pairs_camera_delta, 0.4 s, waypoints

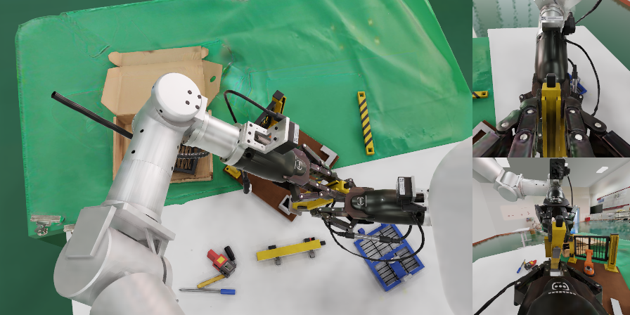R 149 100 877, -96 -1 27, 14 -87 47, 20. L 198 61 790, 84 35 42, -13 88 -46, 20. Camera 988, 0 -33 -94

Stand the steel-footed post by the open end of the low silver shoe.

R: position x=+0 y=+0 z=+0 grip=-20 | L: position x=+1 y=+0 z=+0 rotation rx=+0.0 ry=-0.1 rz=+0.0 grip=+15
